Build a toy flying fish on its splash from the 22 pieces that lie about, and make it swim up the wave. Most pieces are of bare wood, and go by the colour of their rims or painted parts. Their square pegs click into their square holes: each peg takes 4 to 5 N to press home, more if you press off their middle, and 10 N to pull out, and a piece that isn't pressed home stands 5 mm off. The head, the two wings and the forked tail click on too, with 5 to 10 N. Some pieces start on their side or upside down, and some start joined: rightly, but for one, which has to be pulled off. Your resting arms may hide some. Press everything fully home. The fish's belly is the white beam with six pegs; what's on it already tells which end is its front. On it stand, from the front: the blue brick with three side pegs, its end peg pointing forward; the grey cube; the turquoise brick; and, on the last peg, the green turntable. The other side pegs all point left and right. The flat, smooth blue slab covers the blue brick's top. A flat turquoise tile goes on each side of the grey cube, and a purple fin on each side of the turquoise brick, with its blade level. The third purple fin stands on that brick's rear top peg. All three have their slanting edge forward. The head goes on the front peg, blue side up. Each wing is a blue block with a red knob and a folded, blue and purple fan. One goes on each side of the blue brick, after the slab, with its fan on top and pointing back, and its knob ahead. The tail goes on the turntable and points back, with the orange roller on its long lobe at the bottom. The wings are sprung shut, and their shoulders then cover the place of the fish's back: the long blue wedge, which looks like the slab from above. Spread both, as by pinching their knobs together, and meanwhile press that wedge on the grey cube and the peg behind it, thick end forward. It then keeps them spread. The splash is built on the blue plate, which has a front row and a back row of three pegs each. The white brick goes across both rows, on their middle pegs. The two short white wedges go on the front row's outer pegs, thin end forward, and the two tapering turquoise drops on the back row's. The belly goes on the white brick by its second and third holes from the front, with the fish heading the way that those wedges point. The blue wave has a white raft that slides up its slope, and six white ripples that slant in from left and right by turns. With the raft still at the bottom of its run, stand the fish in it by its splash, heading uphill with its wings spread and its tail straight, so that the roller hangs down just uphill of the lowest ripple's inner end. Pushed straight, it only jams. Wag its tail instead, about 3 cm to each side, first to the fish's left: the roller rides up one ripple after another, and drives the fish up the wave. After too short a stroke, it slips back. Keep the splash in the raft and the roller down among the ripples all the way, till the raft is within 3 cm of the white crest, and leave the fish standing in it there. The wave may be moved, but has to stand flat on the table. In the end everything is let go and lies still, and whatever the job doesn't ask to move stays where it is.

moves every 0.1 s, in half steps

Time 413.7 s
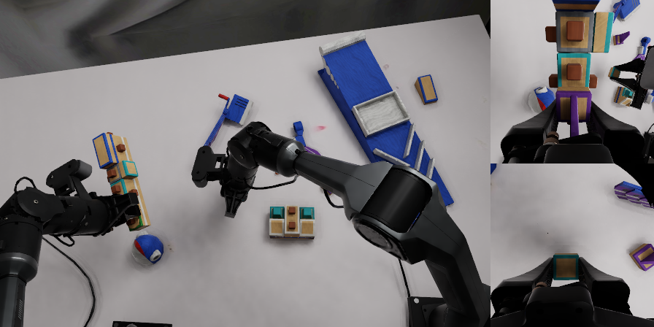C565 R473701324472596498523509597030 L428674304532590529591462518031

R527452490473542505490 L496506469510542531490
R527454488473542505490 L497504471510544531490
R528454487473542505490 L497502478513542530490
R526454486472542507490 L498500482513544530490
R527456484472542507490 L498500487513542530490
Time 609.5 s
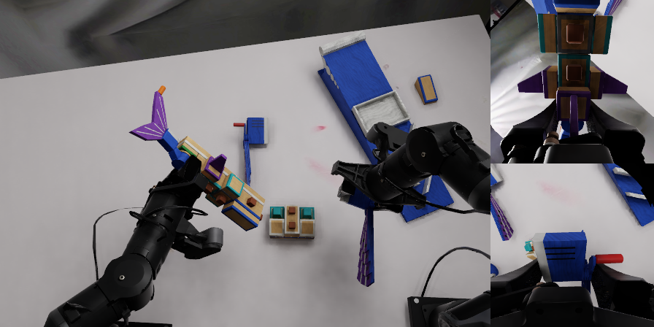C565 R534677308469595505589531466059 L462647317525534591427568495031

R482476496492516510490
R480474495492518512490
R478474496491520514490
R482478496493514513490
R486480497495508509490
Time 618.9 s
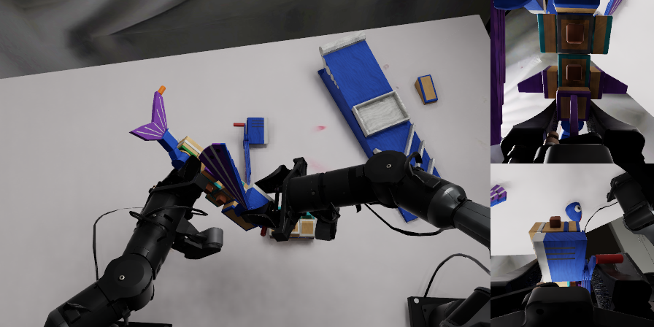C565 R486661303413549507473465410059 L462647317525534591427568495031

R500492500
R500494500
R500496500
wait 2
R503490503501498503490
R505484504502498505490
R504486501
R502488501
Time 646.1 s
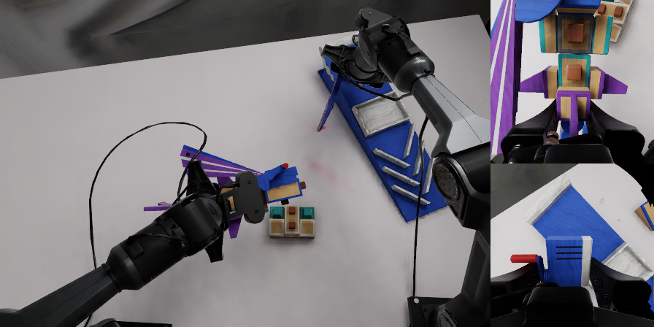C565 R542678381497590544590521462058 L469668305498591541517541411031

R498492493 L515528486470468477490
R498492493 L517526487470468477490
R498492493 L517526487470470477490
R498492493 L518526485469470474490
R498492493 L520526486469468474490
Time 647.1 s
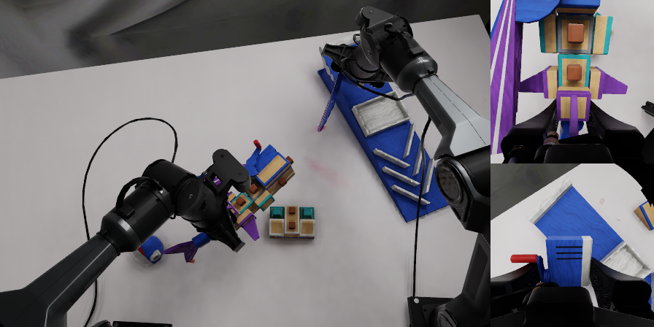C565 R542676379496590544590523463058 L474675298521598504565489425031

R456472444493486514490 L519524488475472474490
R446470437492484516490 L518522491478476478490
R441472433490484518490 L517520495482478479490
R456484451492488512490 L511516498486484485490
R457488449492488512490 L512516496488486485490
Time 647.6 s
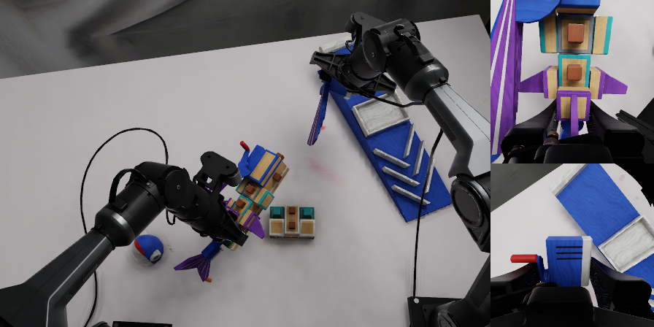C565 R532669368482590540590531470058 L476677296533594496574471439031

R452490443491486514490 L512516496487484483490
R443490433490484516490 L513518494486482480490
R455492448493488513490 L511514498488488485490
R453494447493486514490 L511514498489488483490
R450494442490486516490 L512512496489486483490
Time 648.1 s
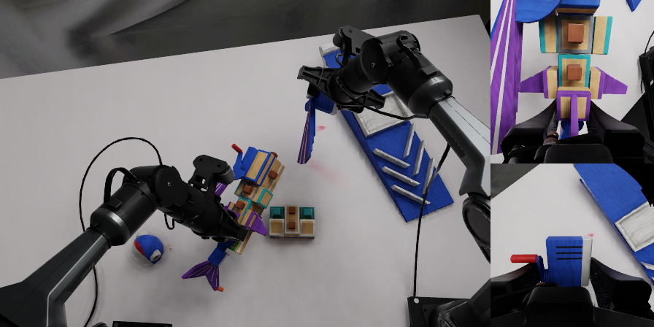C565 R523667358471590533589538476058 L477678295543590492577459451031

R442492435490484518490 L513516494486482480490
R453496447493486514490 L510514495490488486490
R453496445493486514490 L510512495491488484490
R450498442493486514490 L512510496490486481490
R442494435491484518490 L512510496488482479490
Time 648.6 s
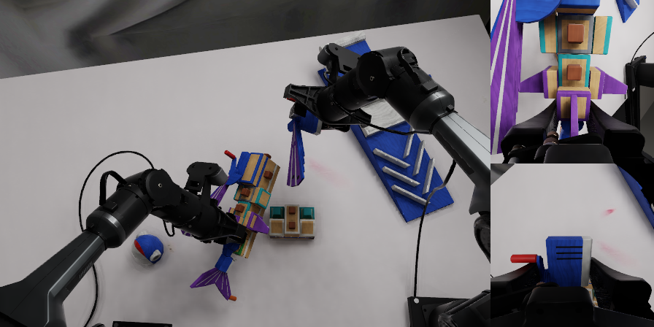C565 R514665346459588525587546483058 L478679293553584489577447464031

R453496452493488514490 L510508497491486484490
R451498451495488515490 L510508497491486484490
R447500445494486517490 L510506495491484482490
R440502436493484519490 L511506493488482479490
R452500456495488515490 L508506494493486483490
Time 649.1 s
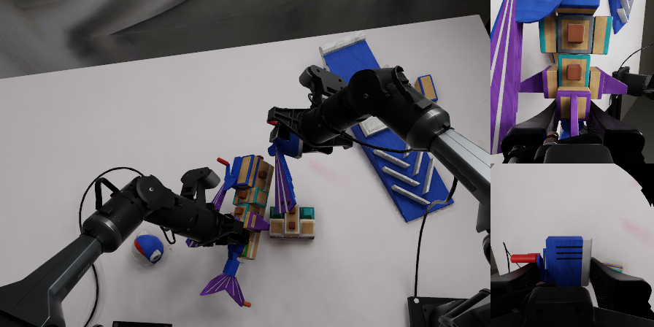C565 R502664332446583514582556489058 L480680292564576490574435481031

R456506461495490513490 L508502496495488483490
R459510465495492513490 L508500496495488483490
R459514465495492513490 L508500496495488485490
R463512468496494511490 L508500496496490486490
R469510474499494510490 L505500498498492489490
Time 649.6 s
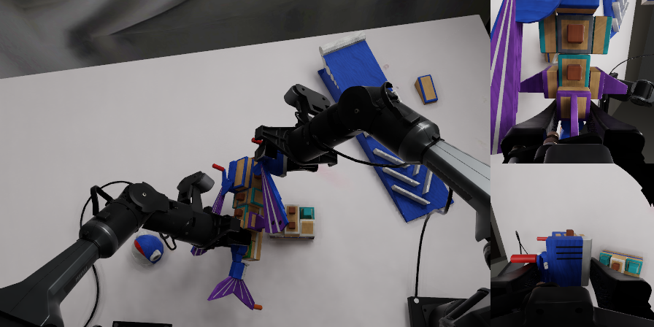C565 R495666324439579507579561492058 L481680291571570492570429491031

R475508481499496508490 L505502498500494489490
R481506487500498506490 L503502497501496492490
R483508494 L503502497501496492490
R484510497 L503500497501496492490
R484512498 L505500498499494491490
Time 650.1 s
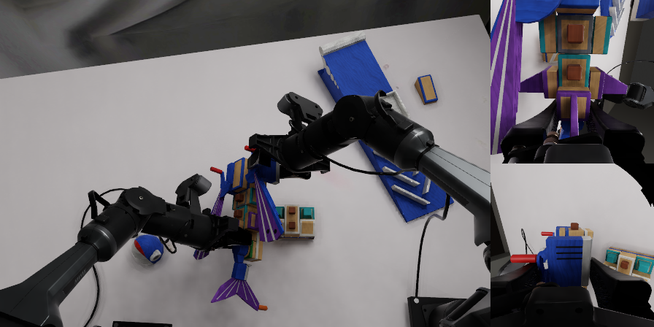C565 R492667322436577506577564494058 L482680291574567494567426496031

R484516498499500502490 L505500498499494491490
R485518501 L503500497499496491490
R489518500 L503502497502498494490
R493516502
R495516502
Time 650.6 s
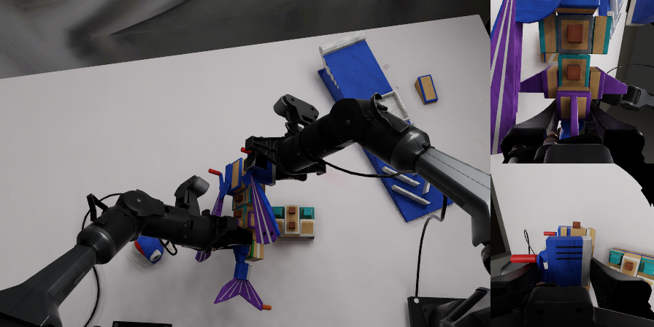C565 R490667321436576506576565495058 L482680291576565495565424499031

R497514503
R497514503
R497514503
R497514503
R497514503
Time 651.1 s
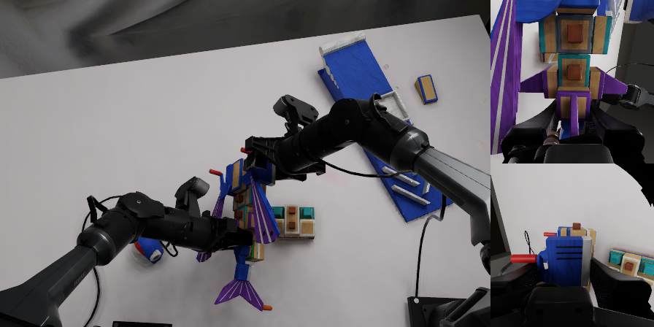C565 R490668322436576506576565495058 L482680291577564496564423498031

R497512501
R497508501
hold
hold
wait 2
R495500502497500501490
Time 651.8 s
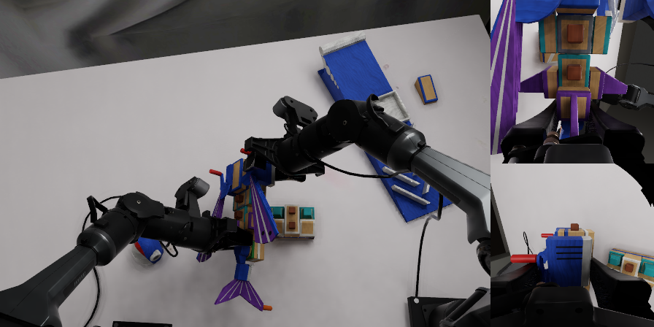C565 R490669322436577505576564493058 L482680291577564496564423498031

R492502504496500501490
R490504505
R488504504
R489500500
R493496502
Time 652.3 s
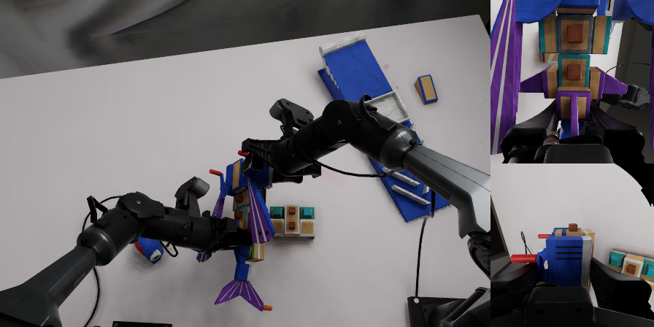C565 R488672322436577503577564492058 L482680291577564496564423498031

R495492502
R496492505
R496492505
R496492505
R496492505
R496492505
R499492504
R499496502
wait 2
R497500501502504501490
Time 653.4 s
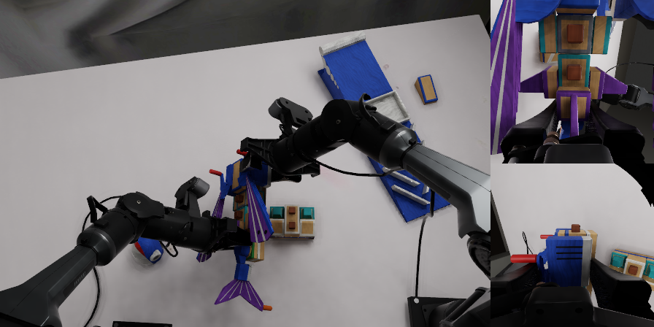C565 R488671322436577504576564493058 L482680291577564496564423498031

R495504502504506501490
R494506500504506501490
R497510497
R498510495
R498510495
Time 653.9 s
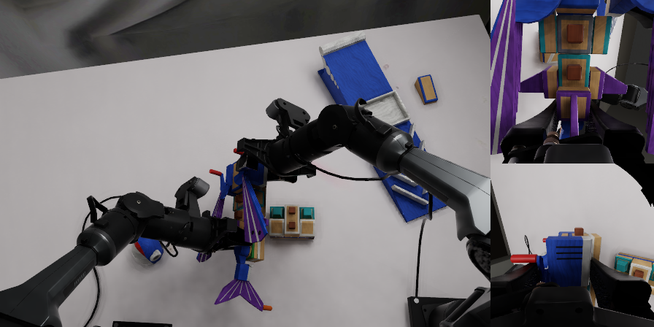C565 R486672323435576507575565492058 L482680291577564496564423498031

R501510492
R502512488
R504512489
R503508492
R502508494
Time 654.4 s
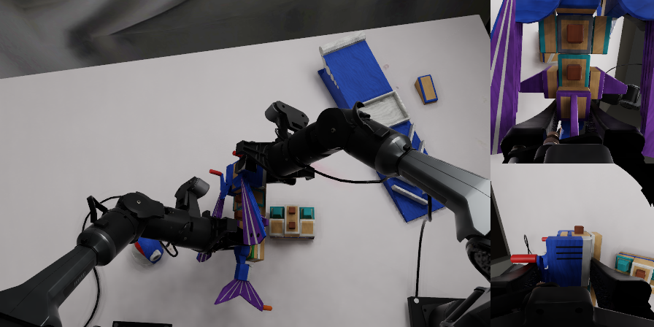C565 R485672322435576508575565492058 L482680291577564496564423498031

R499510496
R498512495
R498514495
R499512496
R502512494
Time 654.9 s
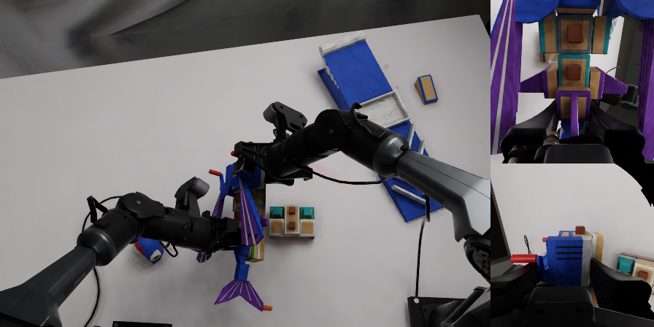C565 R484673322435575508575566492058 L482681291577564496564423498031

R504510495
R504510495
R502510494
R504510495
R504510495
R502510494
R504510495
R504510495
R502510494
R504510495
R504510495
R509508493497498497490
R514508490494496498490
R517508489494496498490
R515508488494496498490
R515510488495496496490
R513512488495496496490
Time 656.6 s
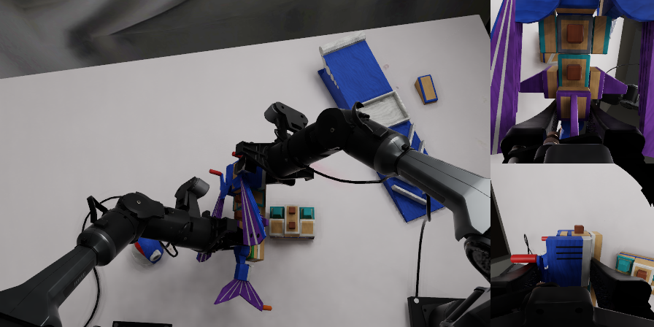C565 R485673322435575507575566492058 L482681291577564496564423497031

R510514489
R508514490
R508516490
R506516489
R505514491
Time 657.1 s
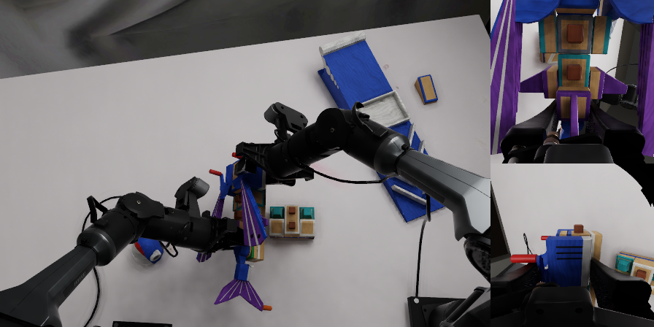C565 R485673322435575506575566493058 L482681291577564496564423498031

R505514491
R507514492
R507514492
R507512492
R507512492
R507512492
R506512494
R507512492
R507512492
R507512492
R505512491
R505512491
R505512491
R511508493
R513504492
R514506490
R513508492
R510506495
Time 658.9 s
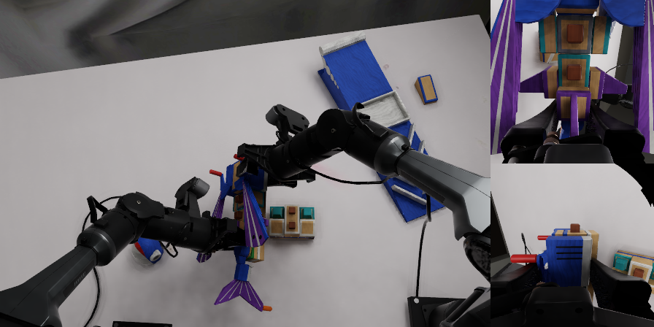C565 R486674321435576505576565492058 L482681291577564496564423498031

R508506494
R506508494
R505510491
R505508493
R502508494
R504508495
R506508496
R506508496
R506508496
R504508495
R504508495
R506506496
R504506495
R503506497
R504508495
R504506495
R506506496
R503506497
R508504496
R512500496
R510498495
R505498493
R501496496
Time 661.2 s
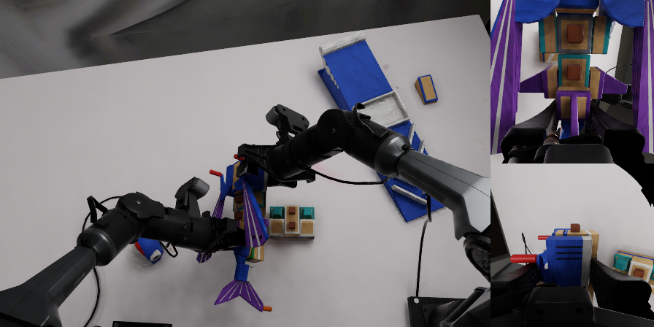C565 R486674321435576505575565492058 L482680290577564495564423498031

R499496497
R499498497
R496500499
R499502497
R501504496
R501504496
R501504496
R501504496
R501504496
R501504496
R501504496
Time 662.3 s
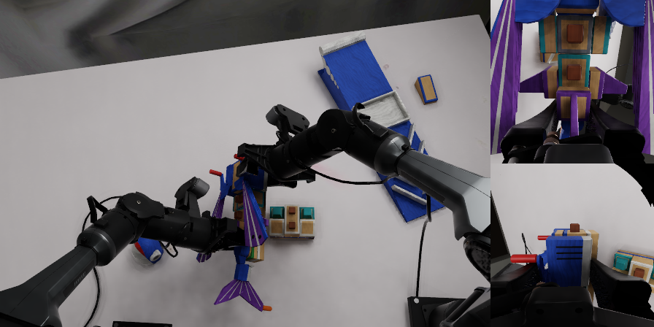C565 R486674321435576505575565491058 L482681291577564496564423498031

R501504496
R501504496
R501504498
hold
R501504498
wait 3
R505498498
R510494497
R506494500
R502492501
R498490499
R495490502
R493492502
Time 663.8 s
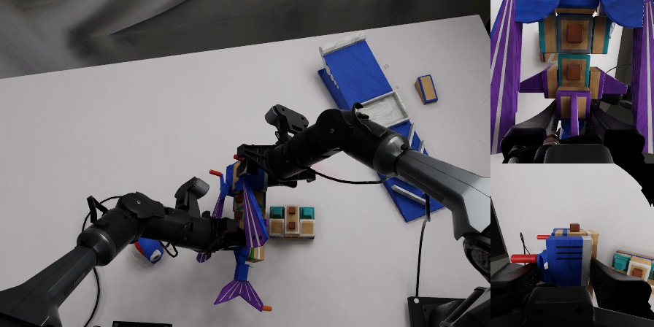C565 R486675321436577505576564493058 L482681291577564496564423498031

R493494502
R496496501
R498498499
hold
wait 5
R503494499
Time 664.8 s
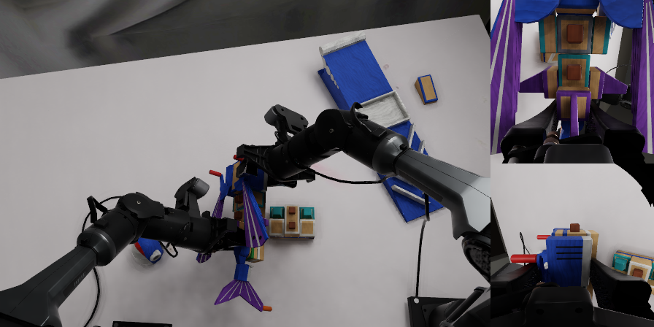C565 R486675321436577505576564493058 L482681291577564496564423498031

R505490498
R509486499
R512484502
R510484501
R506486500
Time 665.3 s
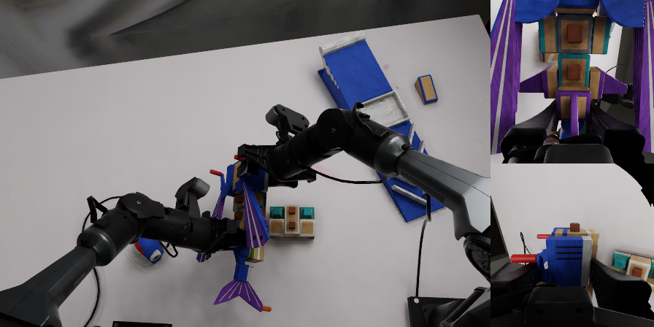C565 R486674321436577505576564492058 L482681290577564496564423497031

R506486500
R506486500
R506486502
R506486502
R506486502
R506486502
R504486499
R504488501
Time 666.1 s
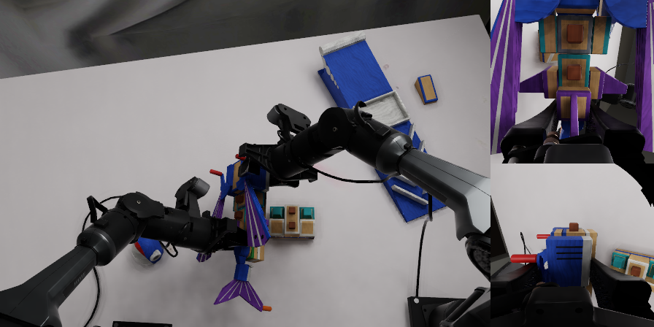C565 R487674321436577504576564492058 L482680291577564496564423497031

R502490501
R501492503
R501492503
R501492503
R501492503
R500492500
R500492500
R499492502
R501494503
R501494503
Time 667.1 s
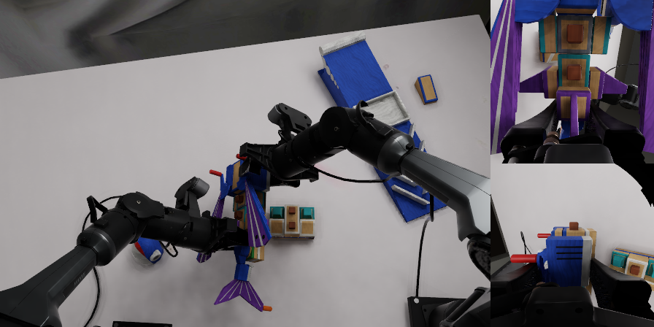C565 R487673321436577504576564492058 L482680291577564496564423498031

R499494504
R499496504
R499494508
R499494508
R499494508
R495494513508502503490
R491494518509504503490
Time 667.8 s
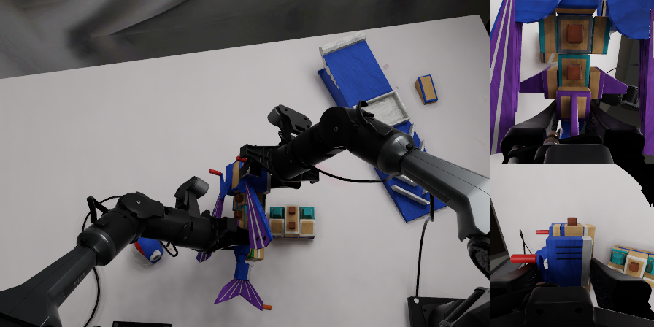C565 R487673320436577503576564492058 L482680291577564496564423498031

R491494520509504503490
R489496519509504503490
R491496518508502503490
R490498516508502503490
R488500515508502503490
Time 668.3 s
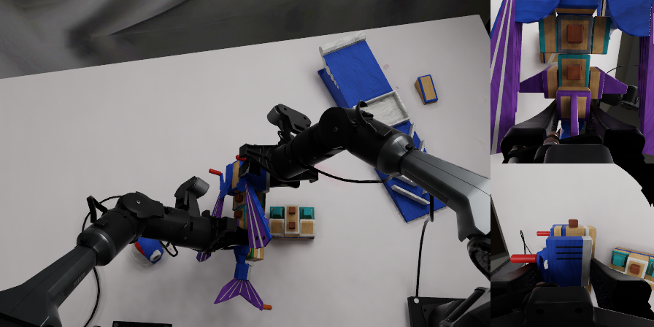C565 R487673320436577504576564492058 L482680291577564496564423498031

R486502516508502503490
R486504516505504504490
R486504514505504504490
R486504514505504504490
R488504515504504501490
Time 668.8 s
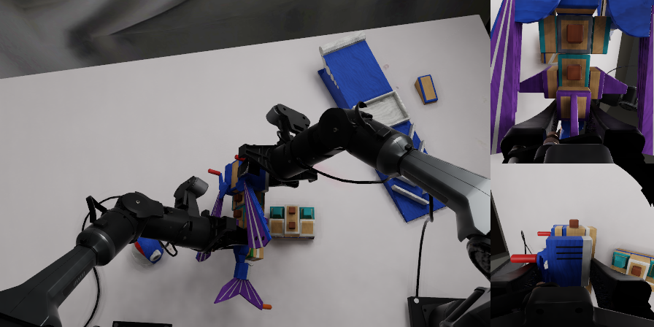C565 R486673321435576504576565493058 L482681291577564497564423499031

R489504513
R489504513504504501490
R488502515506504502490
R489504513506504502490
R489502513504504501490
R488504515
R488502515506504502490
R488502515506504502490
R488502515506504502490
R488502515506504502490
R495496515
R502490513
R507484511
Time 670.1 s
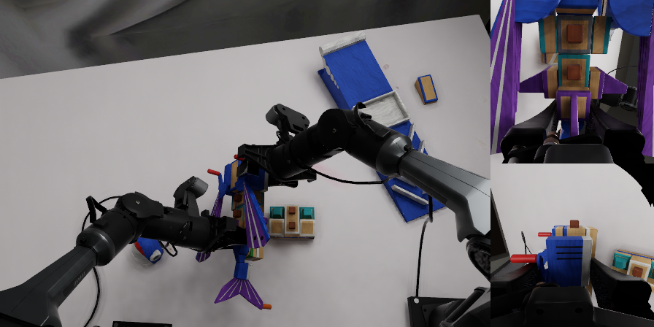C565 R486673321435576505576565493058 L482681291576564497564424499031

R513478511
R511480510
R510484508
R508486507 L497500503
R508486507 L495502509497494501490
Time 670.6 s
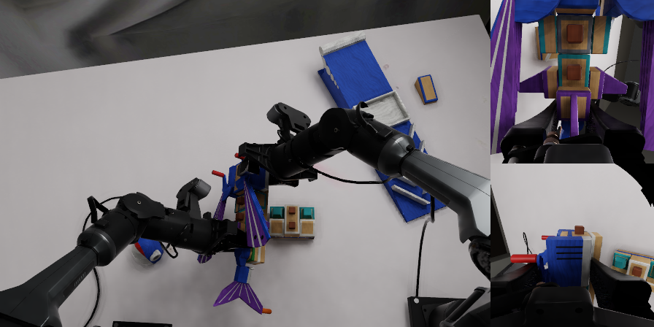C565 R486673321435576506576565493058 L483680290577563494563423496031

R508486507 L494502511499494502490
R506486506 L494502511499492502490
R506486506 L494502511499492502490
R505488504 L494504511499494502490
R505490504 L494504511499492502490
R505490504 L494502511499492502490
R505490504 L494502511499494502490
R503490503 L494504511499492502490
R503490503 L494504511499492502490
R502492501 L494504511499494502490
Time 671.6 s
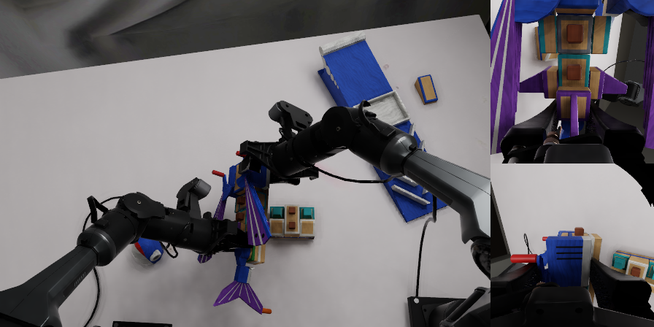C565 R487672322435576507575565493058 L483680290577563494563423496031

R502492501 L494502511499492502490
R502494501 L494502511499492502490
R502494501 L494504511497494501490
R502494501 L494504511499492502490
R502494501 L495502509499492502490
R502494501 L495504509499494502490
R501494503 L494504511499492502490
R501496503 L494504511499492502490
L494504511499492502490
L494504511499492502490
L494504511499492502490
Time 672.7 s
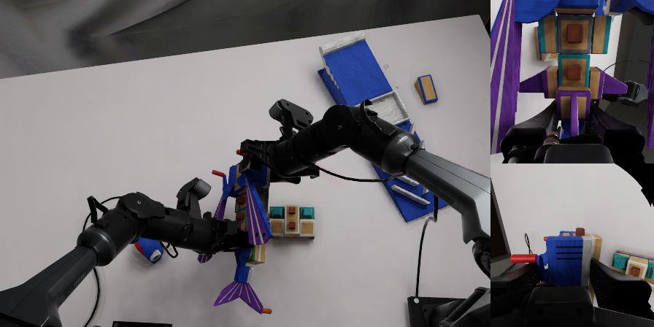C565 R487671322435576507575565493058 L483680290577563494563422496031

R503496499 L495504509499494502490
R507492498 L495504507
R508496496499506496490 L497502503
R509504493500512494490 L497502503
R505506493500510494490 L497502503
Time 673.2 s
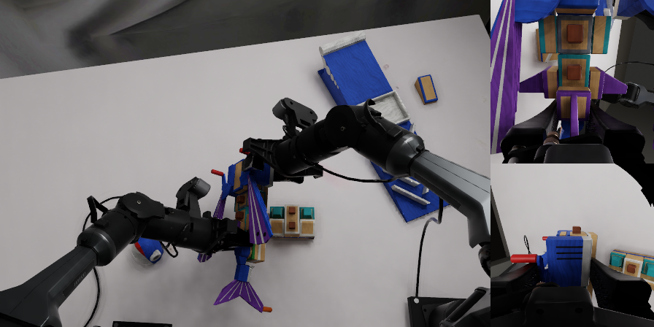C565 R489670322437577509576564491058 L483680290577563495563423496031

R499508496499506496490 L497502503
R499508497 L497502503
R498508499 L497502503
R498506499
R498506499
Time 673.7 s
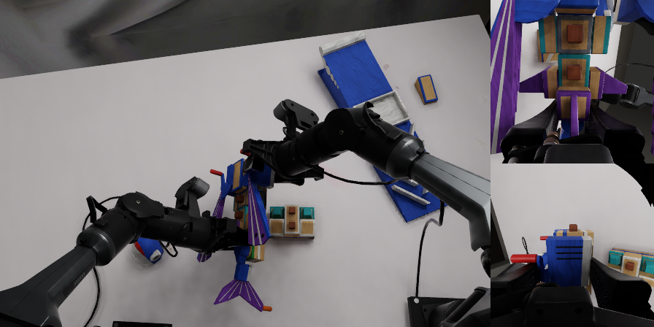C565 R489670321438578510577563489058 L482680291577563496563423497031

R496506499
R496506499
R498506499
R498506499
R496506499
R496506499
R498506499
R495504502499496502490
R492504506499492504490
R488508504499492504490
R486516504
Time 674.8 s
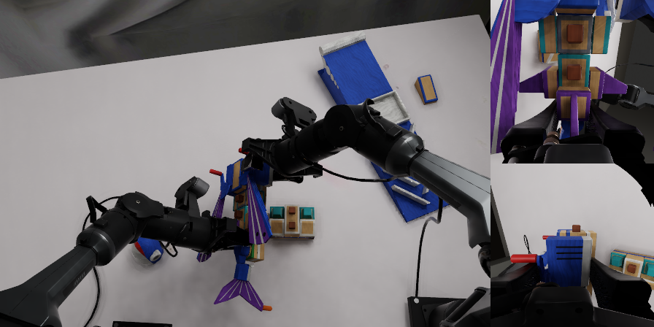C565 R489669322437577508576564492058 L482680291577564496564423498031

R485522501
R483522500
R485518501
R484516503
R485512499
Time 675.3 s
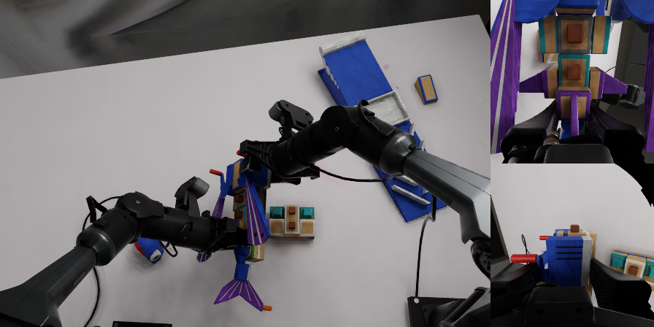C565 R487672322437577507577564492058 L482680291577564496564423498031

R487512495
R489512496
R492512497
R492514499
R490518499
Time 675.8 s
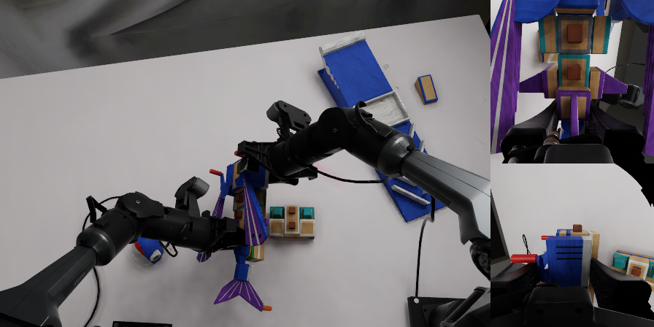C565 R486672322436577508576564492058 L482680291577564496564423498031

R488520498
R488522498
R490520499
R492518497
R494516498
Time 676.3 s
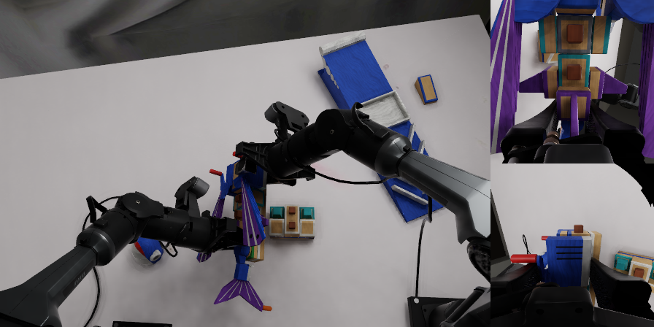C565 R486672322436577508576564492058 L482680291577564496564423498031

R494516498
R494516498
R494516498
R494516498
R494516498
R497514497
R499510497
R499508496
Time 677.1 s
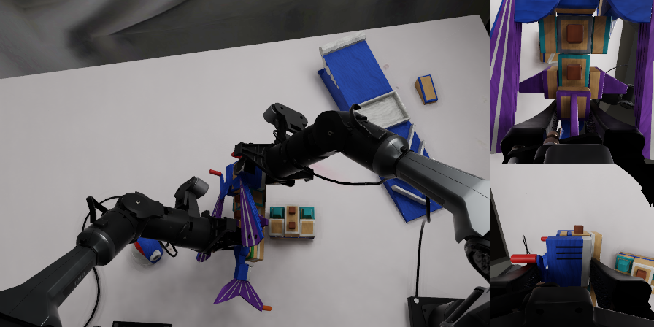C565 R485673322436576508576565492058 L482680291577564496564423498031

R501508496
R501508496
R501508496
R501508496
R501508496
R501508496
R501506498
R501506498
R501506498
R501504498
R501504498
R501504498
R501506498
R501506498
R501504498
R501504498
R505502498496498499490
R510498495
R510500495
R508500496
R508500496
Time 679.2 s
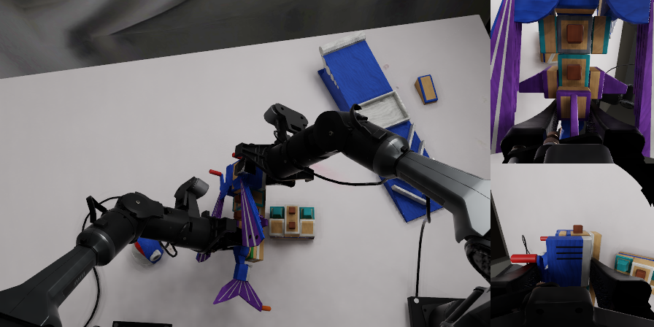C565 R485674322436576508576565492058 L482681291577564496564423498031

R506504496
R506506494
R505508493
R502508494
hold
